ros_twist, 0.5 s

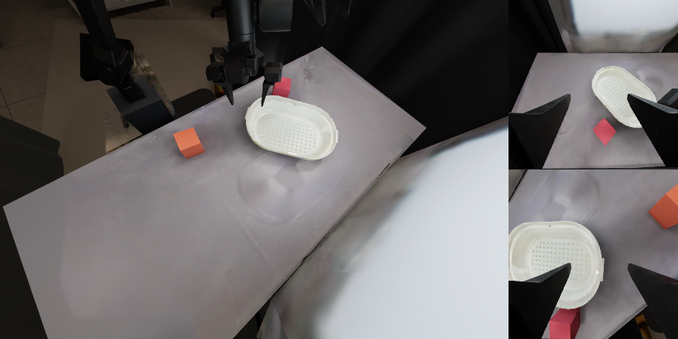R 337 4 117, 37 -12 -92, -73 -65 -21, 86. L 352 245 265, 74 -2 -67, -1 -100 1, 86. Camera 584 -209 441, -20 29 -94, 62 78 11

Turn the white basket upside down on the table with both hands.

right_twist: {linear: {x: -0.030, y: 0.042, z: -0.031}, angular: {x: -0.04, y: 0.00, z: -0.14}}
right_gripper: {position: 0.086}
left_twist: {linear: {x: 0.000, y: 0.000, z: 0.000}, angular: {x: 0.00, y: 0.00, z: 0.00}}
left_gripper: {position: 0.086}
